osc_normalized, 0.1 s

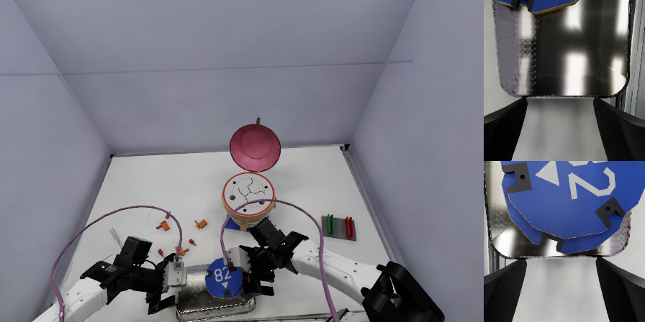R 163 -75 67, -13 60 -79, 99 10 -9, 80. L 146 161 64, 2 -69 -72, -100 -7 5, 80. Camera -46 -53 878, 65 -1 -76, -4 -100 -2

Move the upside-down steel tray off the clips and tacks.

[0.013, 0.013, -0.010, 0.009, -0.012, -0.006, -0.87, 0.006, 0.008, -0.042, -0.004, -0.015, 0.008, -0.85]
